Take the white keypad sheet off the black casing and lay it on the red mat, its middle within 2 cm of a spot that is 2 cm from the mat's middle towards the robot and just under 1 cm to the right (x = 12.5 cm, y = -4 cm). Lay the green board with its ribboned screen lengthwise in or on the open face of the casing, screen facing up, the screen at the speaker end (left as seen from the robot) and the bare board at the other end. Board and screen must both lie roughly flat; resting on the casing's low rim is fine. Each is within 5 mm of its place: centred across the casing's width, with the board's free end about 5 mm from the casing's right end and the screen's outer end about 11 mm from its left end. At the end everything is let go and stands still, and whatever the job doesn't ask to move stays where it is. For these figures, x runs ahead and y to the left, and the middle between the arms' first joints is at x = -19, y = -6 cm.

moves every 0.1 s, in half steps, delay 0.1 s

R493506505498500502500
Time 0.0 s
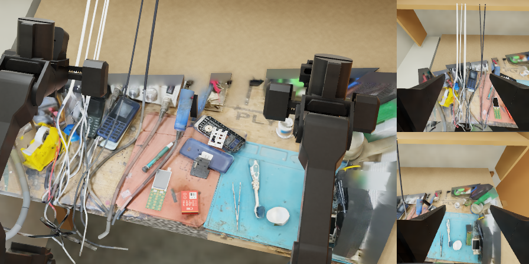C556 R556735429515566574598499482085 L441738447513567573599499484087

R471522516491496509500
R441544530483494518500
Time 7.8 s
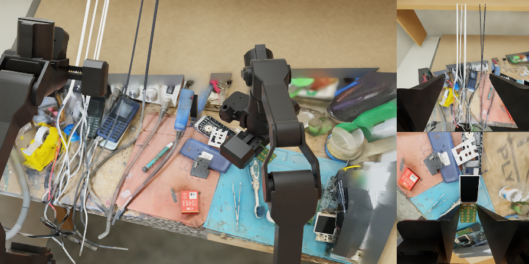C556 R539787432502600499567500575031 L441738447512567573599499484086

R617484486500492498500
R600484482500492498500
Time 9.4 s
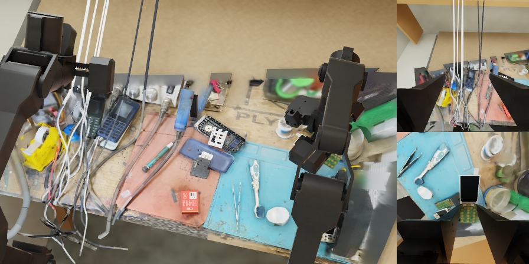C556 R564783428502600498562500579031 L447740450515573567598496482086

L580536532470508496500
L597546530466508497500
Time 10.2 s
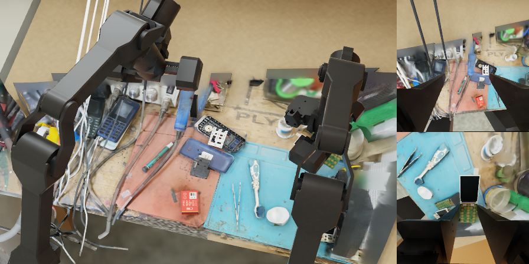C556 R564783428502600498562500579031 L489766455516596523597490476086

L598590463472504514500
L585584458476504515500
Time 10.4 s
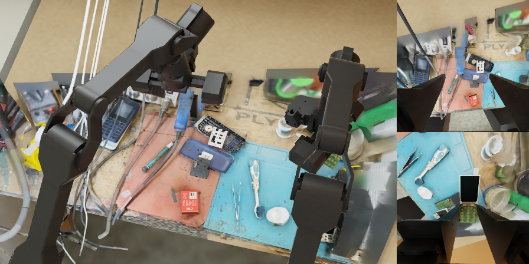C556 R564783428502600498562500579031 L499776451511599513597493475086

L571574458480504515500
L554562461482502512500
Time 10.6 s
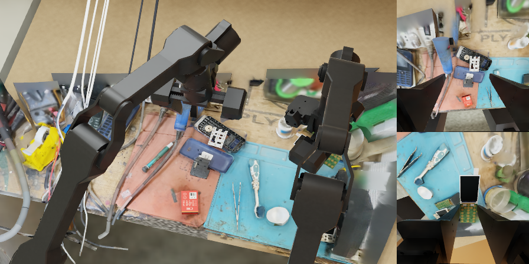C556 R564783428502600498562500579031 L507784447506600505596496474086

L538548471488500510500
L521528483493500505500
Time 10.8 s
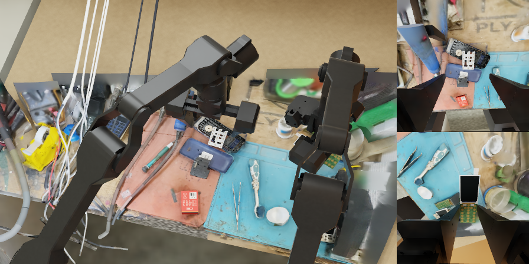C556 R564783428502600498562500579031 L511789443502600501597498474086

L509508493
hold
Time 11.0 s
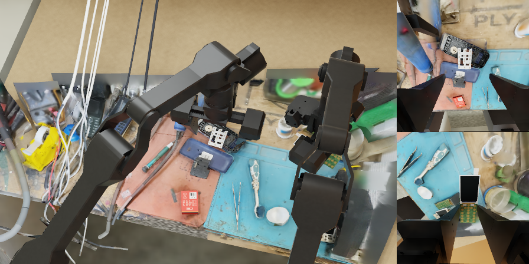C556 R564783428502600498562500579031 L512790442501600500597499474086

hold
hold
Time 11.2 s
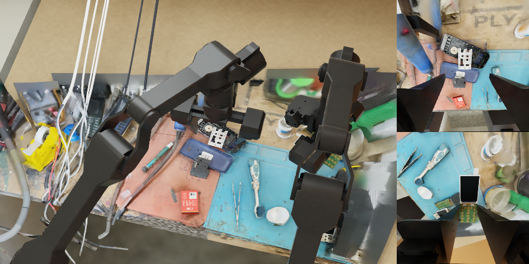C556 R564783428502600498562500579031 L512790443501600500597499474086

hold
hold
L500510500500500500460
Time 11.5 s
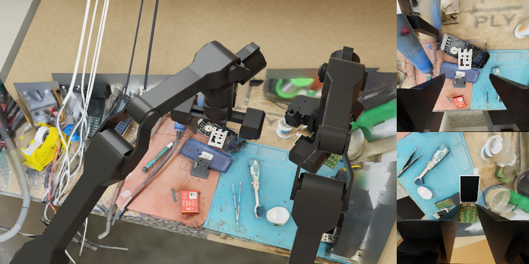C556 R564783428502600498562500579031 L512790443501600500597499474086

L496518501500500500460
L496524501500502500468
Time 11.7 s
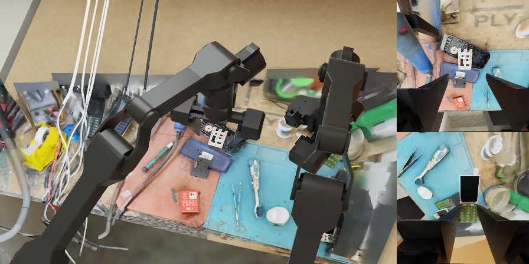C556 R564783428502600498562500579031 L511792442501600500597499474051

L496524499500502500490
L498520502502502500509
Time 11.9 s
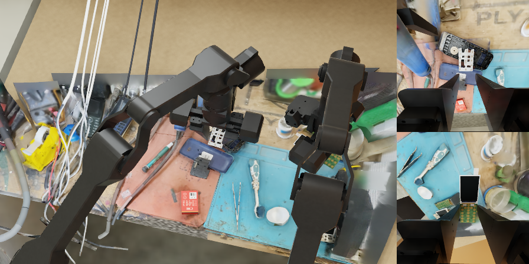C556 R564783428502600498562500579031 L511795442501600499596499473044

L500518500
L500516500
